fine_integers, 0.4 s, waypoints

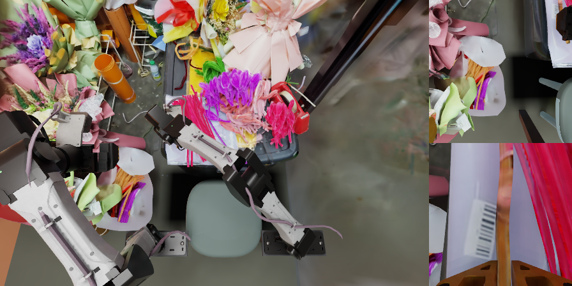R 390 182 46, 39 13 -91, 14 -99 -8, 7. L 225 346 311, 43 -1 -90, -1 -100 0, 94. Camera 43 42 869, 35 -1 -94, 0 -100 1
39032,18232,4588,-29650,-1881,-6220,727,22506,34554,31126,30569,-103,6968,9400

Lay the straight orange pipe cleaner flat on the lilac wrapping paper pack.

39318,18290,5208,-29589,-1807,-6486,0,22502,34549,31147,30589,-92,6957,9400
